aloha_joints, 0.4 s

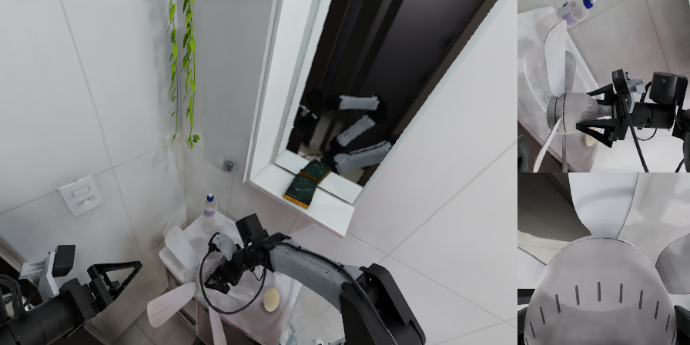R joints 11 89 51 -28 -31 -22, 314 -80 141, 25 58 -78, 68 -67 -28, 87. L joints 6 60 50 -30 54 -30, 286 124 311, 53 -76 -37, -16 -52 84, 98. Camera 48 23 763, 67 -42 -61, -39 -90 19
[0.099, 1.052, 0.877, -0.520, 0.942, -0.532, 1.00, 0.192, 1.554, 0.898, -0.486, -0.544, -0.382, 0.89]

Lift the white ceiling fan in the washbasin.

[0.201, 1.041, 0.869, -0.427, 1.130, -0.565, 1.00, 0.131, 1.559, 0.909, -0.394, -0.828, -0.094, 0.76]
